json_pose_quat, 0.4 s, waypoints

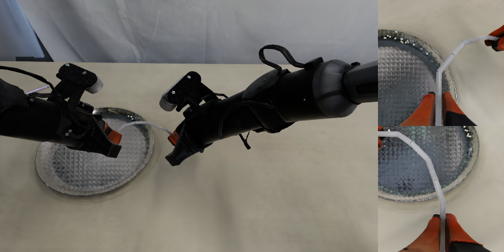R 320 19 98, 35 60 -72, 85 -52 -1, 4. L 302 135 119, 48 -44 -76, -59 -80 9, 4. Camera -18 -4 470, 71 -1 -71, 0 -100 1
{"right": {"position": [0.320, 0.019, 0.098], "rotation": [0.188, -0.809, -0.453, -0.324], "gripper": 0.004}, "left": {"position": [0.302, 0.135, 0.119], "rotation": [0.147, 0.896, -0.281, 0.311], "gripper": 0.004}}

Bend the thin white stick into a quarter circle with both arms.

{"right": {"position": [0.325, 0.012, 0.098], "rotation": [0.174, -0.736, -0.592, -0.279], "gripper": 0.000}, "left": {"position": [0.302, 0.140, 0.116], "rotation": [0.143, 0.858, -0.428, 0.244], "gripper": 0.000}}
